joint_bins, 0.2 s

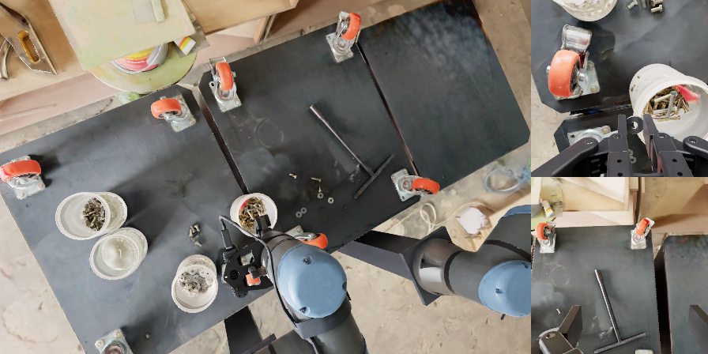R joints -72 -53 -112 -76 82 16, 370 -339 561, 50 2 -86, -1 -100 -3, 88. L joints -92 -77 -141 -51 90 -82, 308 139 200, 0 0 -100, 98 -18 -1, 17. Camera 456 212 829, -3 -23 -97, -43 -87 22

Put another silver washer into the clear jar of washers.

128 128 128 128 128 128 255 166 139 119 127 128 166 0
